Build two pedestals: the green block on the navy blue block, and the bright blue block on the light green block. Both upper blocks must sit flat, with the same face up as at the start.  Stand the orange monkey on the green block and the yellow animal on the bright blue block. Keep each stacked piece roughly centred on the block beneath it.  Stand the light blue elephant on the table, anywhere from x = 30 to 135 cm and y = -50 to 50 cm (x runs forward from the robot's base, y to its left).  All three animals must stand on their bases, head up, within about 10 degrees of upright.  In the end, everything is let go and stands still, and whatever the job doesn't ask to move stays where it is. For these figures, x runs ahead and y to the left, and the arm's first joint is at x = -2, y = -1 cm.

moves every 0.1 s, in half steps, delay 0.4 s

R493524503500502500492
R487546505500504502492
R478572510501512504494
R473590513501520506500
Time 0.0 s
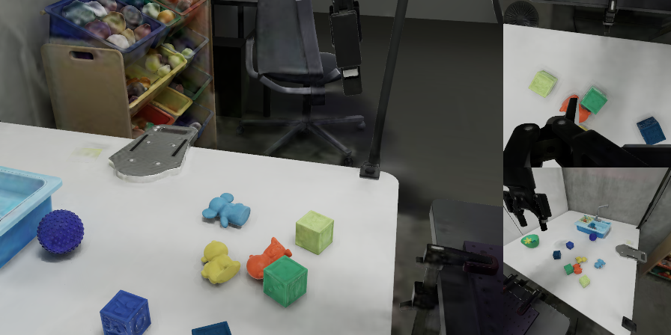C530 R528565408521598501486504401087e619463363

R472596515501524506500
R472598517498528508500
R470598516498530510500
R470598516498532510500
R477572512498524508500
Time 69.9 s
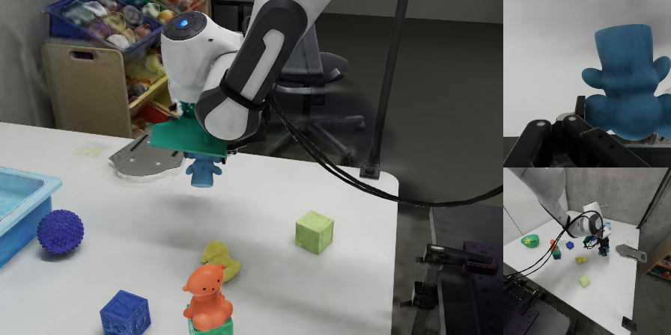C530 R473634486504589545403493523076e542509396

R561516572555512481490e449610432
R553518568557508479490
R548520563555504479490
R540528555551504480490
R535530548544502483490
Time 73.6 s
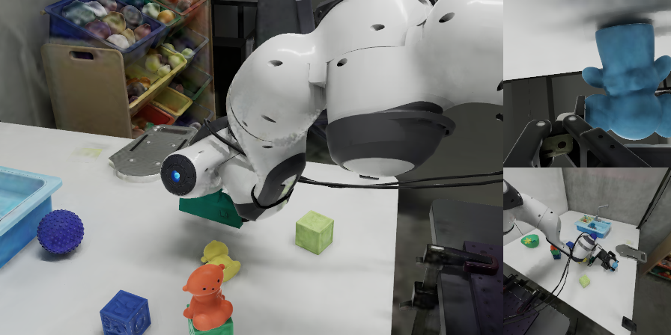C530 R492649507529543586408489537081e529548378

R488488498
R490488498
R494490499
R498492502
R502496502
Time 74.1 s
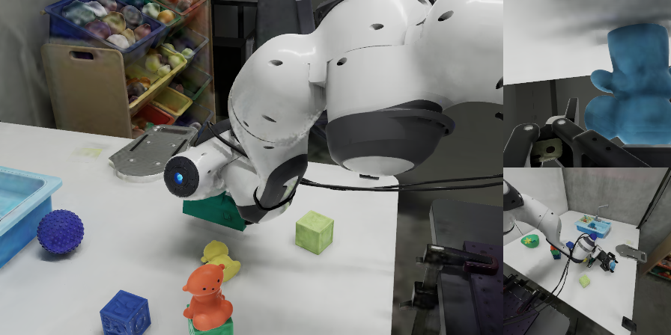C530 R493650506530544585408490538088e529548378

R495488483
R490480461
R480470437
R476460419498500500500
R478456418
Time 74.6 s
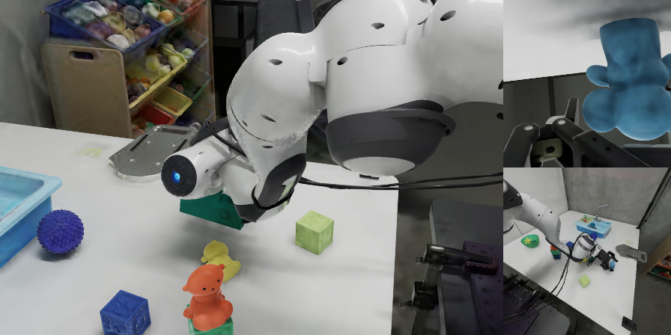C530 R492649506529543585408489537088e528547376

R475444405485504503492
R473436392474504507492
R474442390463504509494
R478450391458504508500
R479460396456504507500
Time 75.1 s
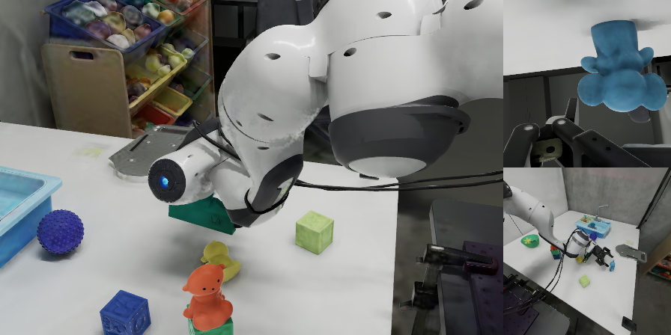C530 R485643494527543586407489534086e528540369

R478472397456502507500
R476482397456502505500
R476488397458502506500
R474494401458502506500
R471496404458502508500
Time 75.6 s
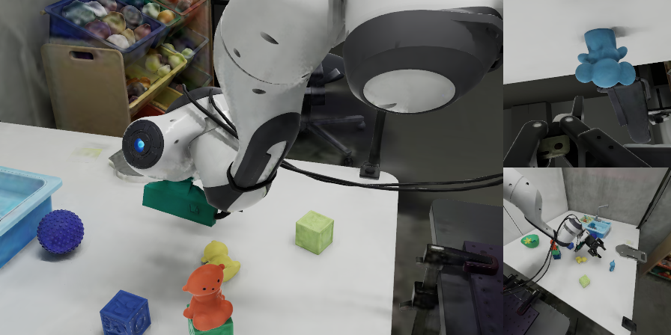C530 R478633476523559577408488537079e530522364

R470496406458502508500
R470496408458500508500
R470496408460500508500
R470496408460500508500
R468498408460502508500
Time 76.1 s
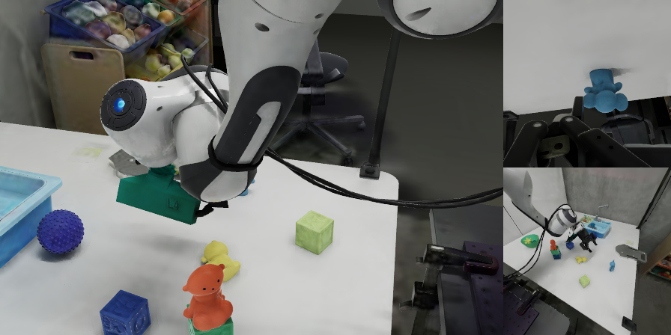C530 R472631459520574565408491538079e534510364

R468498408460502508500
R468500410460502508500
R468500410460500508500
R467502412462500506500
R467502413462500506500
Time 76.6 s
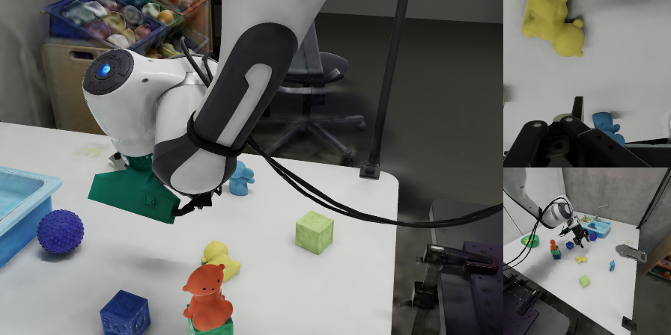C530 R464631439513588546409493540079e539502368

R465504413461502508500
R461506414461502508500
R458506416461502508500
R459510424465500509500
R463514433470500508500
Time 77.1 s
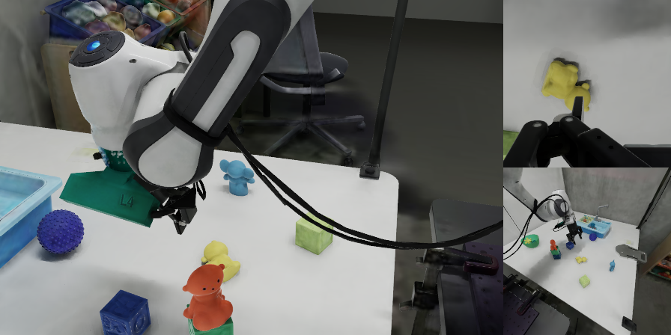C530 R457632421508596526409496541079e541499371

R466516446474500507500
R468516457478502506500
R472516470483502505500
R473522482487502503500
R476526489489500504500
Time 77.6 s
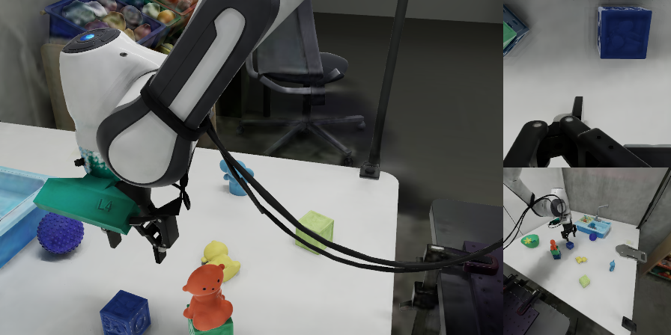C530 R451634405503600509409498542079e541499374

R477530495489500502500
R476534497491500502500
R476534499491502502500
R474534499491502504500
R473532501491502504500
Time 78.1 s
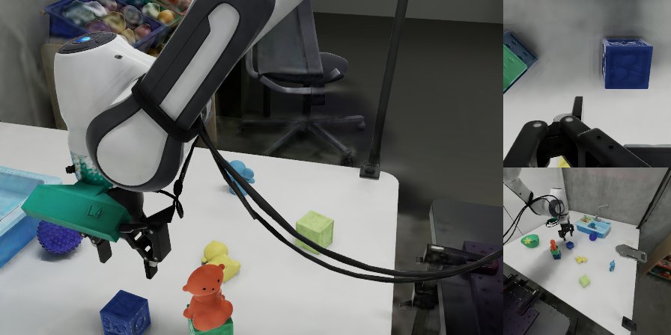C530 R450635399501600504409500542079e541499374

R475526503493502505500
R476522507493500505500
R478518510495500505500
R478518510495502505500
R478518510495502505500
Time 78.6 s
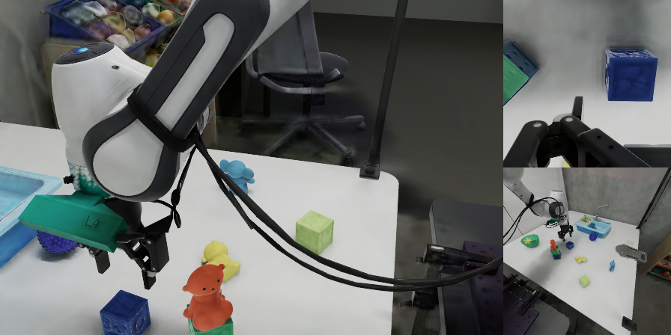C530 R449638397502600502409501543079e540501375

R480518510495502505500
R481516510495500503500
R486512507
R491508504
R496502499
R499498496
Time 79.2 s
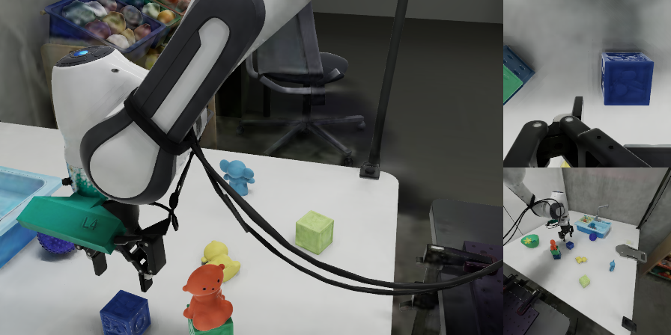C530 R448639397500600501410500543079e539502375

R501496496
R504496499
R506496499
R506496501
R506496501
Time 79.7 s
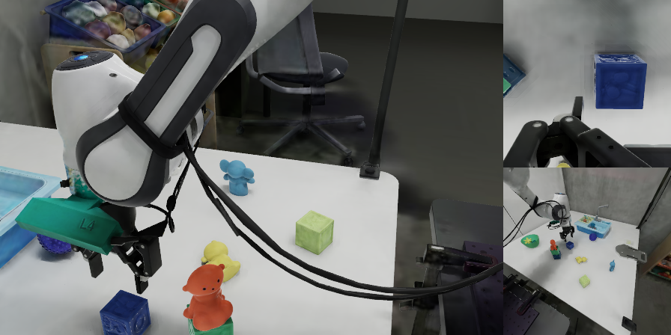C530 R446640398500600500410500543079e538505376

R506496501
R506496501
R506496501
R506496501
R506496499
R506496499
R506496501
R506496501
R506496501
R506516501
R504538501
R502556502
R495568503500498500500
R489574504
R480574506
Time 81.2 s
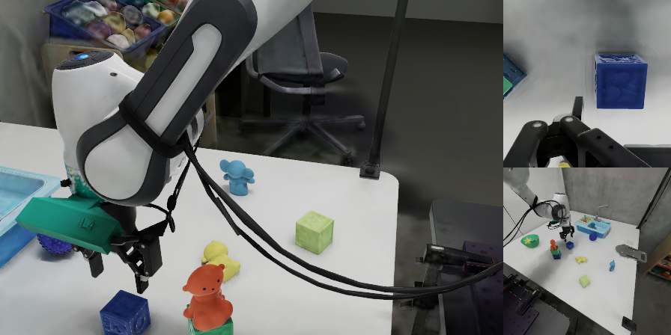C530 R447641398500600500410500543079e538505376

R474568507501498506500
R472562506501498506500
R470556506501498506500
R470550506501500506500
R473546505
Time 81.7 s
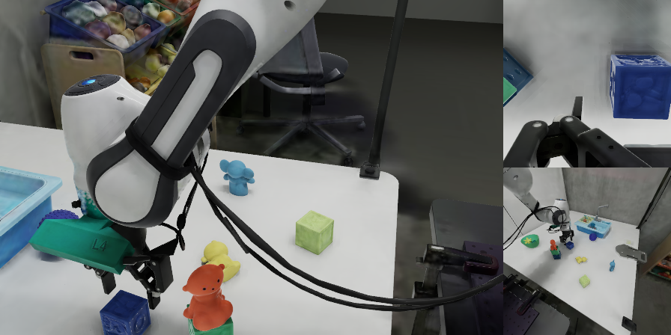C530 R450650397503600500409503542079e536508376

R477550503
R479550502
R482548500
R484548501
R484548501
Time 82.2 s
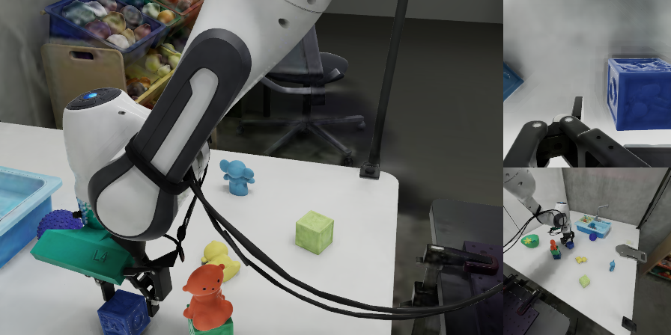C530 R449652398502600500409502542080e535511377

R484548499499500504460
R484548499499500504460
R488550498500500502460
R497554493498498500460
R504558491498498498460
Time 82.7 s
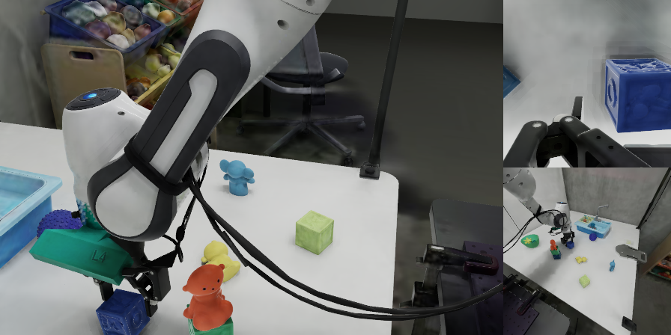C530 R448652398501600500409501542078e535511377

R506562491498498498460
R504564491498498500460
R504566491498498500460
R504566493498500500460
R502566492498500500460
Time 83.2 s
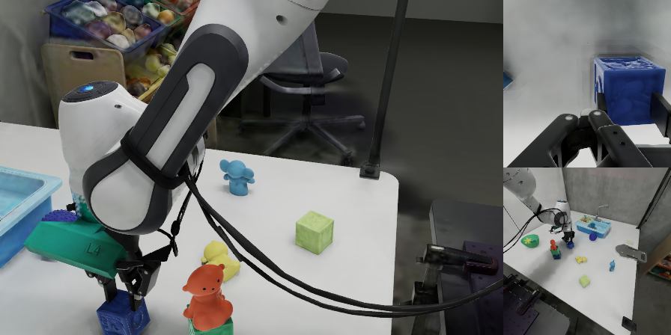C530 R446650399500600501409500542043e535511377

R502566492
R502566492
R502566492
R502566492
R502566492
R502566492
R502566492
R502566492
R502566492
R502566492
R502548492
R502530492
R502502492
R502478492498500500463
R499466494500500500471
R499454494500498500479
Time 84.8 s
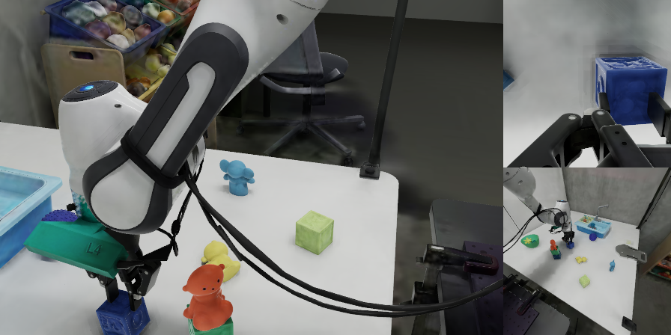C530 R446650399500600500409500542038e535511377

R504464493500498500489
R504476493
R506490493
R506500493
R503504495
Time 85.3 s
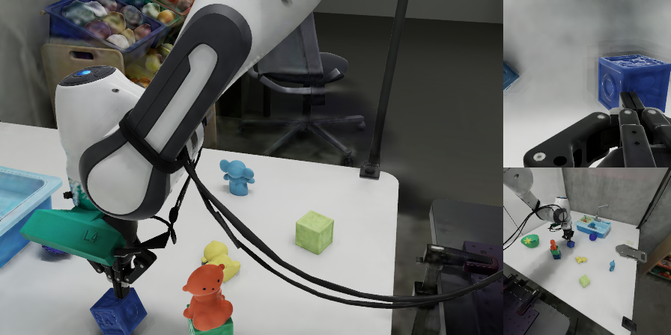C530 R446644399500600500409500542000e537507377

R501504494
R499502496
R498500498
hold
hold
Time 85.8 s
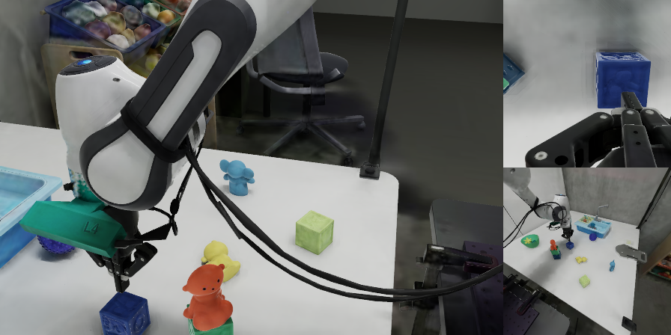C530 R447642399500600500409500542000e538505377

hold
hold
R498490502500500500540
R498480502498500500540
R498480502498500500540
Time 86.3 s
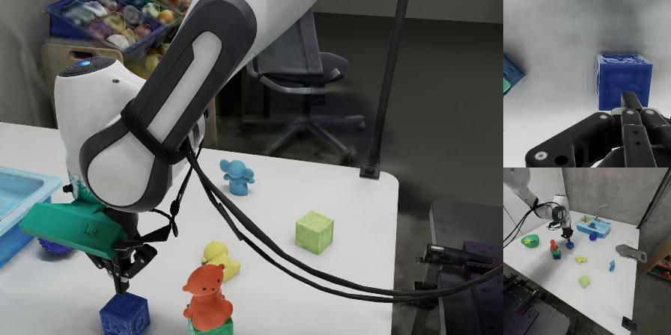C530 R447642398500600500409500541000e538505376

R498484502498500500540
R498490502500500500540
R498496502500500500540
R500500502500500500538
R500500500500500500528
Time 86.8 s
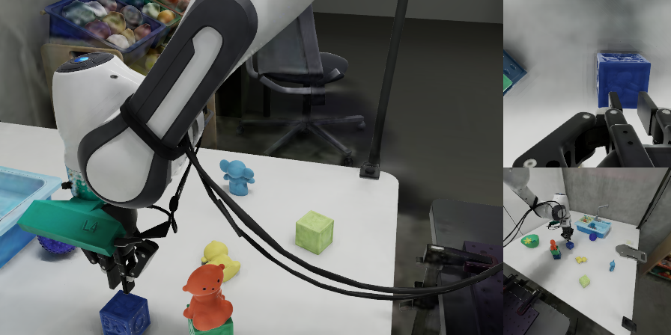C530 R447641398500600500409500541027e538504376

R500500500500500500519
R500500500500500500509
hold
hold
R498520502
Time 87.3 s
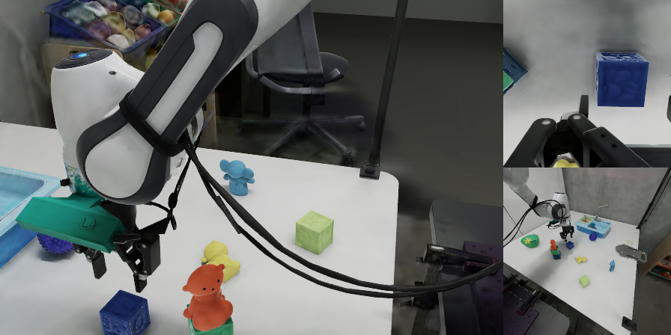C530 R446640398500600500409500541075e538504376

R498540502498502500500
R496558501
R493574503
R487576503
R481574504
R474566505501502506500
R474560505500502508500
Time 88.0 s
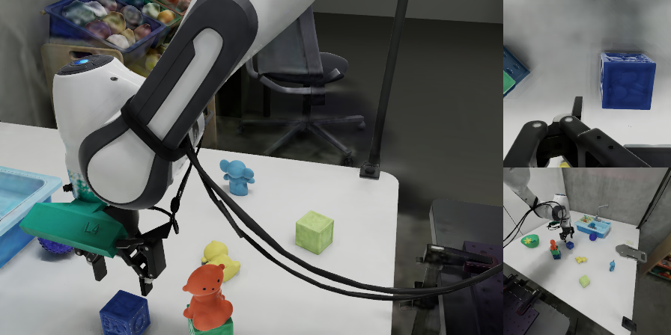C530 R448644398502600500409502541080e538506377

R472552506500502508500
R474548505500502508500
R481546504501502506500
R483550503
R485550501
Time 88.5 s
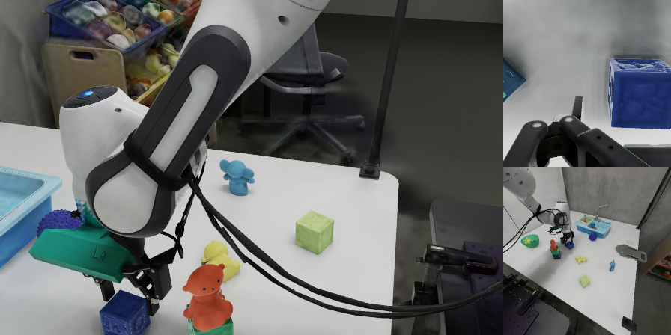C530 R448652398503600500409503541080e535511377

R488548500
R490548500
R492548498
R492546498500502502460
R492546498500502502460
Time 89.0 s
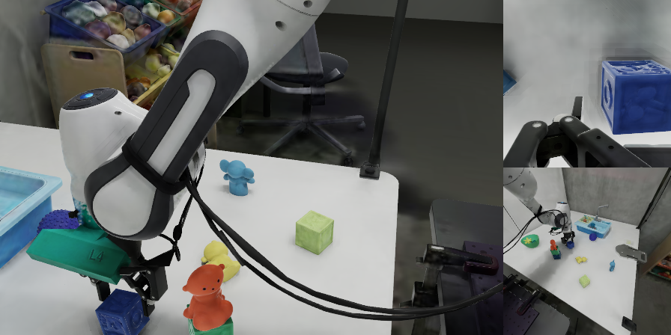C530 R447653398501600500409501541080e535512378

R495548497500502502460
R503554495500502500460
R510558490498502498460
R512560490498502498460
R512560490498502498460
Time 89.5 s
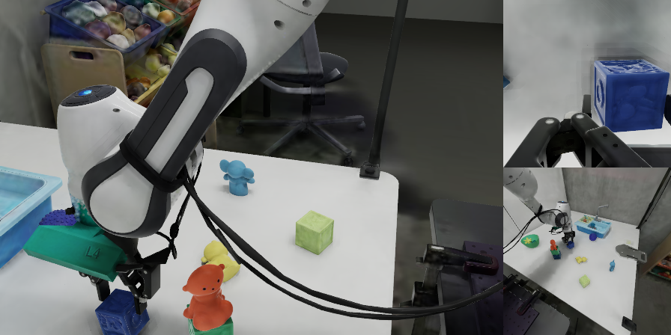C530 R445651399500600500409500541061e535513378

R510560490498502498460
R510562490500502500460
R510562492500502500460
R510562492500502500460
R510562492
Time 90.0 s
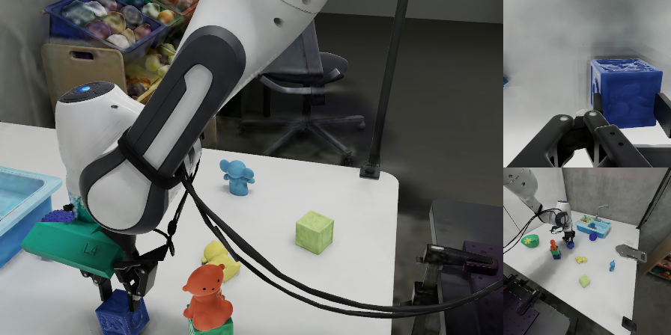C530 R445651400500600500409500541049e535512378

R508562491
R508562491
R508564491
R508564491
R508564491
R508564491
R508564491
R508562491
R508562491
R508564491
R508564491
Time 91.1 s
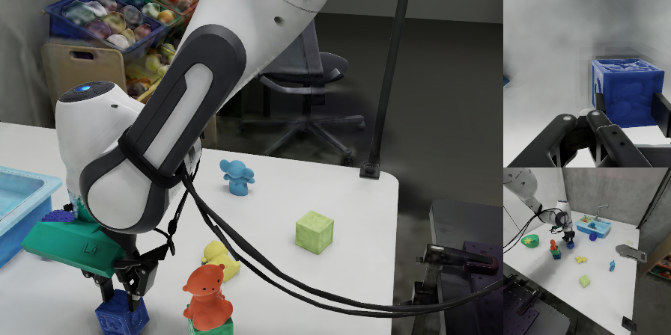C530 R445650399500600500409500541045e535512378

R508546491
R508528491
R508502491
R506478493500502500460
R506464493500502500465
R505450495500502500472
R507462495500502500484
R509474496500502500494
R509488496
R511498496
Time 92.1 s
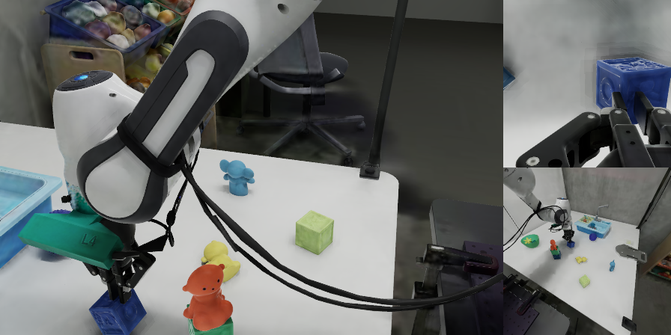C530 R445646399500600500409500541006e536509378

R509502496
R507502495
R505500497
hold
hold
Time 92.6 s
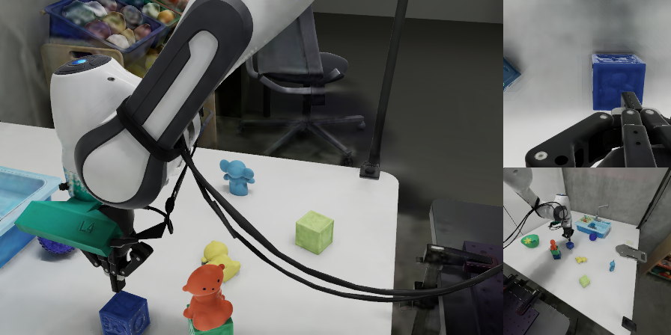C530 R445642399500600499409500541000e537506377

hold
hold
hold
hold
R496502501
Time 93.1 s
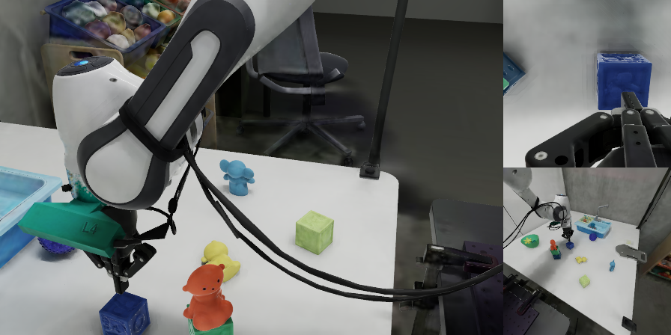C530 R446642398501600499409501541000e538506377

R495502503
R497502504
hold
hold
hold
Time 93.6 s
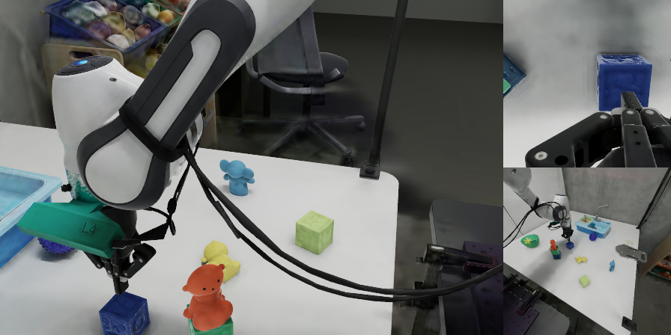C530 R446642398501600499409501542000e538506377

hold
hold
hold
hold
R498502498500500500540
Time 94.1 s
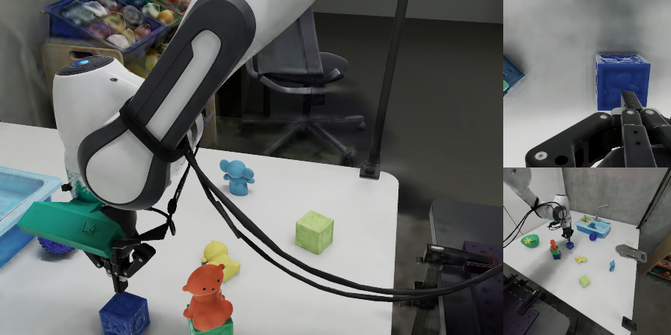C530 R446642398500600500409500542000e538506377

R498502498500500500540
R498502500500500500540
R498502500500500500540
R498502500500500500540
R498502500500500500540
R498502500500500500538
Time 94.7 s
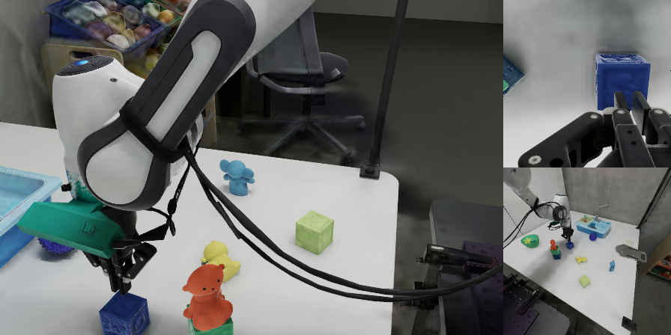C530 R446642398500600500409500542022e538506377

R498502500500500500528
R498502500500500500519
R498502500500500500509
R500502502
hold
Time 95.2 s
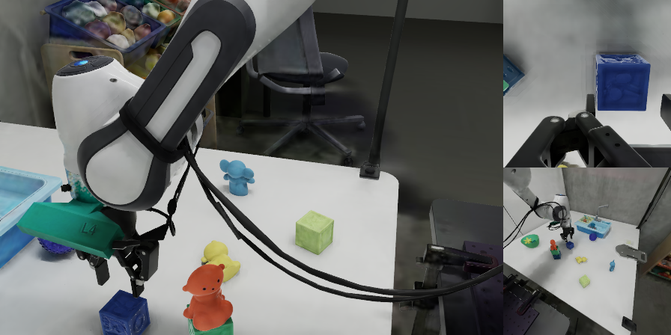C530 R446642398500600500409500542065e538506377

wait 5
R498524500
R498546500500498500500
R498548500
R494552501
R492548500
R490542500
R490530500
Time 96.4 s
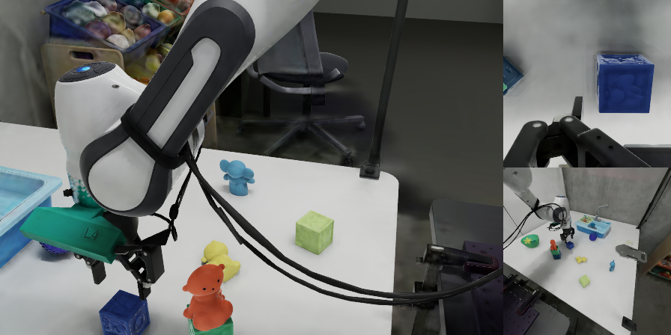C530 R447645398500600500409500542080e537507377

R490524500
R490520500
R492518500
R492520498
R492516498
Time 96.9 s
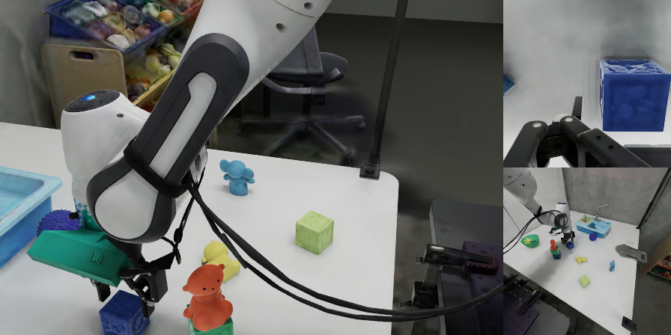C530 R447654399501600500409500542080e534513377

R492516498
R492516498
R494512499
R494508499
R494504499
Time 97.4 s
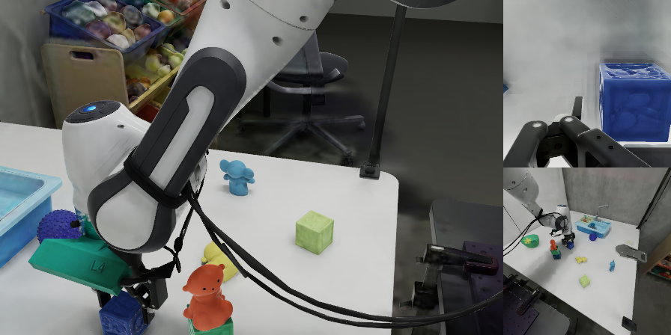C530 R447657399501600501409500542080e533515377

R494502499
R494500499
R494500499
R496502497
hold
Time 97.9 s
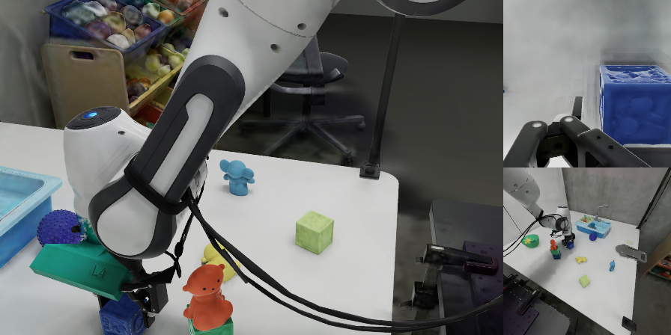C530 R447659399500600501409500542080e533517377

hold
hold
hold
hold
hold
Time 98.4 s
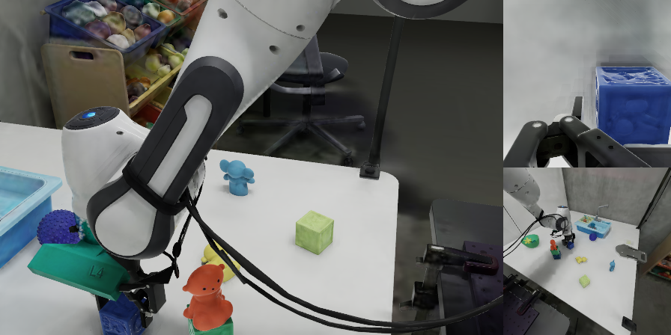C530 R446659398500600501409500541080e533517378

hold
hold
hold
hold
hold
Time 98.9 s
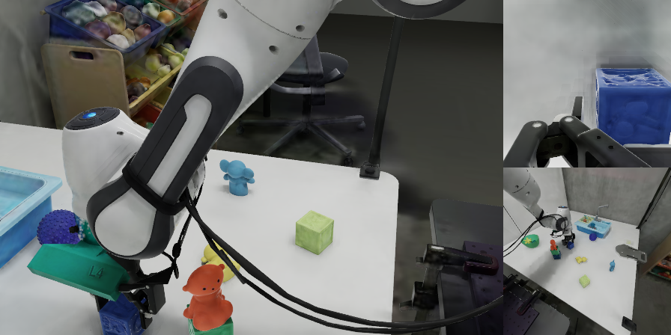C530 R446659398500600500409500542080e533518378

hold
R502498500500500500460
R502498500500500500460
R502498500500500500460
R502498500500500500460
R502498500500500500460
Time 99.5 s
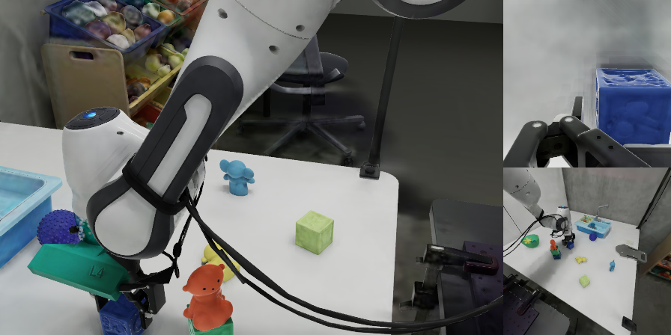C530 R446659398500600500409500541078e533518378

R502498500500500500460
R502498500500500500460
hold
hold
hold
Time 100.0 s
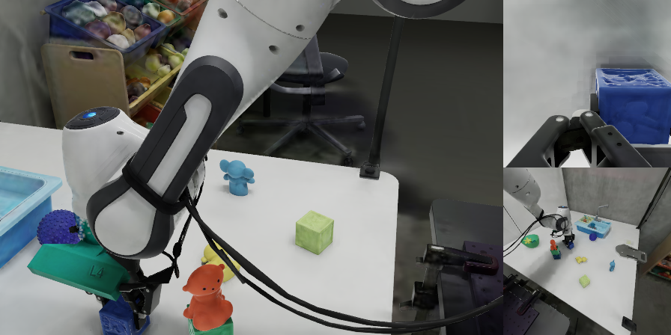C530 R446659398500600500409500541055e533517378

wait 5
R502492500
R502486500
R502474500
R502464498
R505456497
R509450496
R511460496
R513472497
R513486497
R511494496
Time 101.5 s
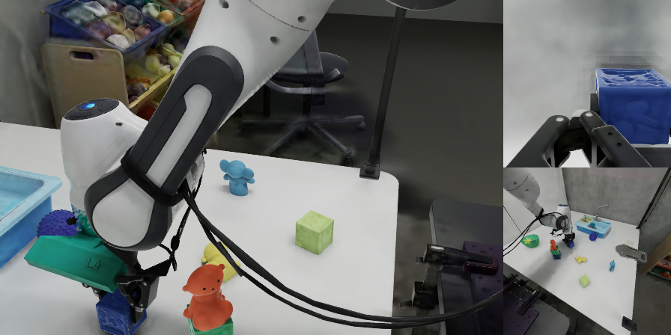C530 R444655399499600500409499541055e533516378

R511496496
R509494496
R507494497
R505494497
R502494498
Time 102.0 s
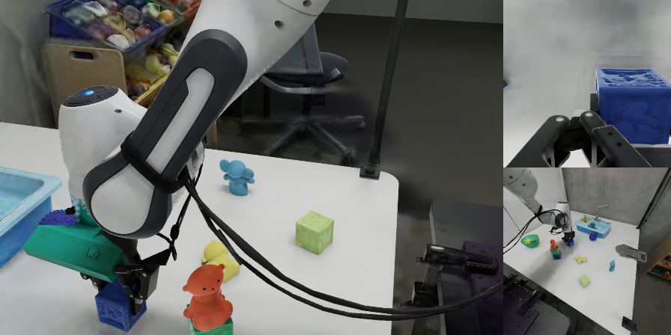C530 R445652399499600500409499541055e535512378

hold
hold
hold
hold
hold
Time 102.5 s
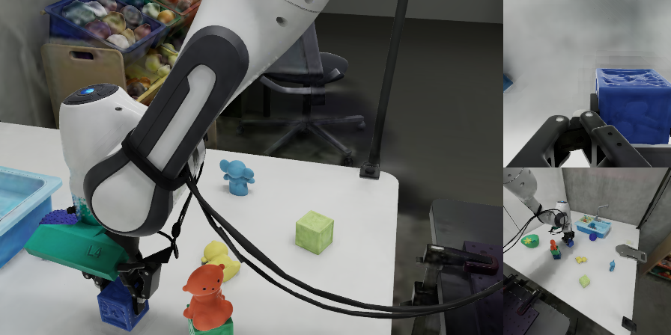C530 R446651399500600500409500541055e535511378

R500478500
R500454502
R528432520500492498490
R557418538500484498490
R583430554500474498490
R597446563500466500490
R589464555500468500490
R582476550500466502490
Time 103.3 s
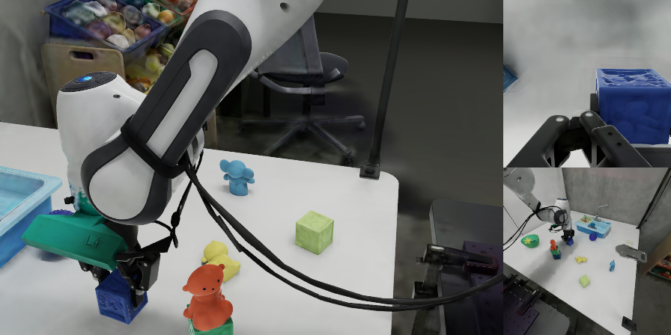C530 R446646399500600499408500539055e537508378

R576484546499462506490
R563488540501466506490
R564488544501464506490
R566488548501462506490
R558488545501466506490
